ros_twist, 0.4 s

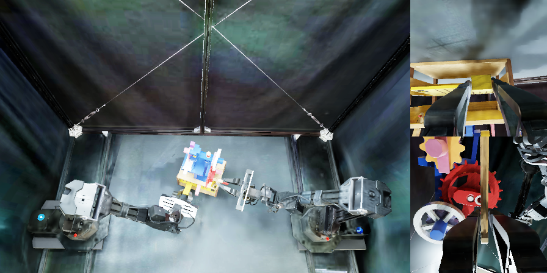R 121 -66 201, 31 95 -8, -94 29 -18, 8. L 125 64 49, 67 -22 -71, 31 95 0, 24. Camera -214 21 1231, 45 -3 -89, 0 -100 3

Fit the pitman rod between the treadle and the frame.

right_twist: {linear: {x: 0.010, y: 0.014, z: -0.022}, angular: {x: -0.03, y: 0.09, z: -0.01}}
right_gripper: {position: 0.000}
left_twist: {linear: {x: 0.000, y: 0.000, z: 0.000}, angular: {x: 0.00, y: 0.00, z: 0.00}}
left_gripper: {position: 0.013}
